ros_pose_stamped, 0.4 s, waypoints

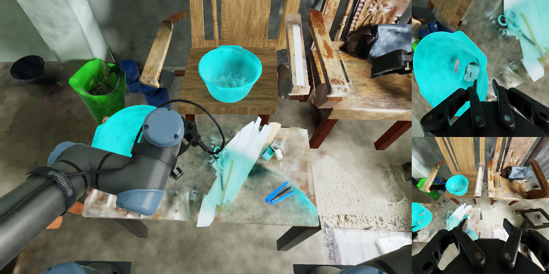R 379 -360 443, 50 2 -87, 1 -100 -1, 87. L 326 142 131, 19 19 -96, -68 -68 -27, 40. Camera 2 -11 847, 50 3 -86, 2 -100 -3
right_pose: {position: {x: 0.3790, y: -0.3603, z: 0.4425}, orientation: {x: -0.966, y: -0.002, z: -0.259, w: 0.008}}
right_gripper: {position: 0.0874}
left_pose: {position: {x: 0.3258, y: 0.1421, z: 0.1313}, orientation: {x: -0.915, y: 0.381, z: -0.052, w: 0.124}}
left_gripper: {position: 0.0403}

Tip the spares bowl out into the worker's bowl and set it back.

left_pose: {position: {x: 0.3289, y: 0.1449, z: 0.1163}, orientation: {x: -0.915, y: 0.381, z: -0.052, w: 0.123}}
left_gripper: {position: 0.0398}
